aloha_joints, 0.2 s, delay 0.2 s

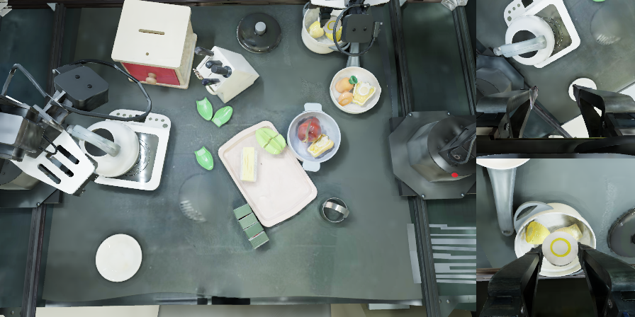R joints -52 6 18 0 63 -141, 293 -235 98, 2 1 -100, -1 100 1, 34. L joints -11 -21 19 0 93 -63, -52 236 243, -1 2 -100, -63 -78 -1, 43. Camera -141 -11 708, 20 -1 -98, -2 -100 1
[-0.194, -0.359, 0.325, -0.004, 1.617, -1.101, 0.72, -0.905, 0.102, 0.320, 0.000, 1.108, -2.467, 0.58]

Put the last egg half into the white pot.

[-0.194, -0.359, 0.325, -0.004, 1.617, -1.101, 0.72, -0.910, 0.183, 0.391, -0.014, 0.975, -2.463, 0.34]
